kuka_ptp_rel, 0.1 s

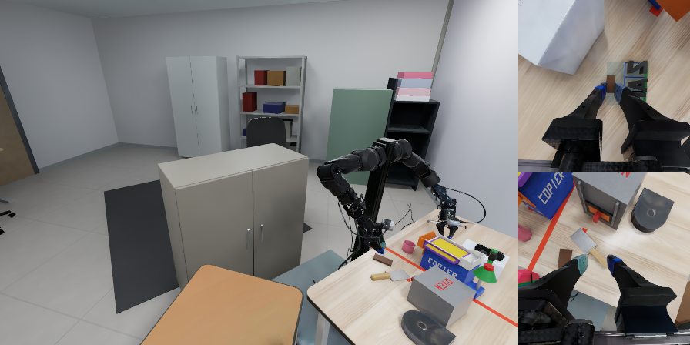R joints 22 90 -84 118 69 -17 6, 205 -221 150, 60 25 -76, 38 -92 0, 30. L joints -30 -51 66 43 -24 -42 -15, 281 266 32, 33 -47 -82, -82 -57 0, 12. Camera 590 -1112 843, -76 52 -39, 56 83 0

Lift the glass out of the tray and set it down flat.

R: GRIP(30.3)
L: PTP_REL {A1 0.12, A2 -0.09, A3 -0.05, A4 0.29, A5 -0.15, A6 0.19, A7 0.21}
L: GRIP(30.3)
